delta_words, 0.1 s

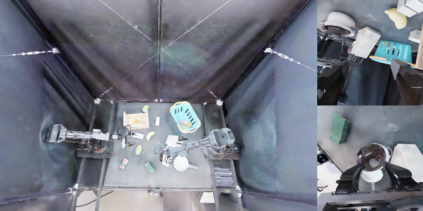R 80 1164 142, -9 100 2, 34 1 94, 57. L -153 1098 260, 89 45 5, -18 23 96, 64. Camera 1258, 1 90 44, 100 -1 0

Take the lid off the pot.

R right 1 down 6 away 2 tipright 1 close 1 L right 0 tipaway 0
